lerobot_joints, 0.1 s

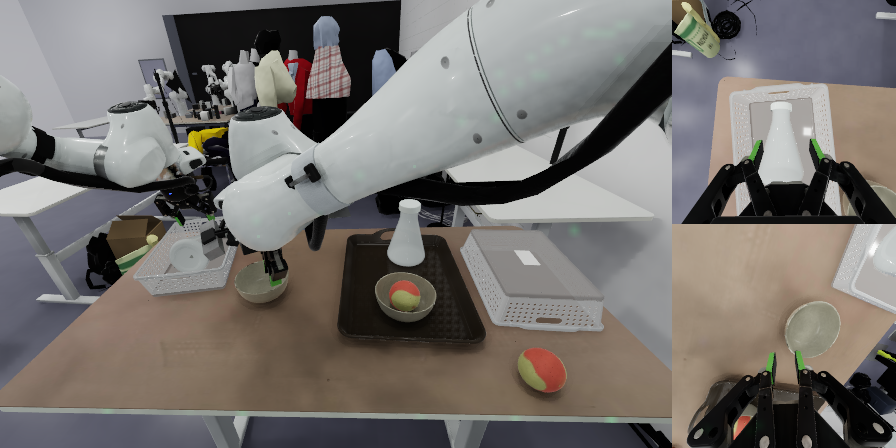R joints 36 22 16 -98 -15 133 -59, 476 127 109, 20 13 -97, 85 47 24, 34. L joints 1 15 -2 -110 6 147 -8, 700 392 122, 35 3 -94, 9 -100 0, 78. Camera -15 -42 496, 88 5 -48, 3 -100 -5
{"right_j1.pos": 36.0, "right_j2.pos": 21.9, "right_j3.pos": 15.8, "right_j4.pos": -98.2, "right_j5.pos": -15.0, "right_j6.pos": 132.9, "right_j7.pos": -58.5, "right_grip.pos": 38, "left_j1.pos": 0.6, "left_j2.pos": 14.8, "left_j3.pos": -2.1, "left_j4.pos": -110.1, "left_j5.pos": 5.7, "left_j6.pos": 146.6, "left_j7.pos": -8.1, "left_grip.pos": 88}

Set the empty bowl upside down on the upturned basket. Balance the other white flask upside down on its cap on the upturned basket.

{"right_j1.pos": 36.7, "right_j2.pos": 22.5, "right_j3.pos": 15.7, "right_j4.pos": -97.4, "right_j5.pos": -16.0, "right_j6.pos": 132.7, "right_j7.pos": -57.9, "right_grip.pos": 38, "left_j1.pos": 1.1, "left_j2.pos": 15.4, "left_j3.pos": -2.2, "left_j4.pos": -109.3, "left_j5.pos": 5.2, "left_j6.pos": 146.7, "left_j7.pos": -6.4, "left_grip.pos": 88}
